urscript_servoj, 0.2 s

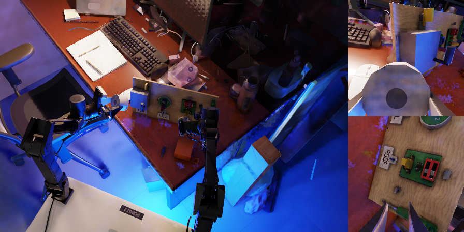R joints 17 103 85 -27 -10 -101, 476 -132 144, 59 38 -71, 61 36 70, 30. L joints 10 97 40 40 46 0, 435 250 111, 77 -59 -24, -55 -81 22, 71. Camera -153 -269 1244, 47 19 -86, 37 -93 0
servoj([0.2941, 1.8030, 1.4863, -0.4706, -0.1825, -1.7576]) # right
rq_move(168) # right
servoj([0.1725, 1.6968, 0.7011, 0.6958, 0.8019, -0.0013]) # left
rq_move(48) # left

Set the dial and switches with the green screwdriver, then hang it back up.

servoj([0.2828, 1.8385, 1.5727, -0.6023, -0.1869, -1.9710]) # right
rq_move(167) # right
rq_move(169) # left
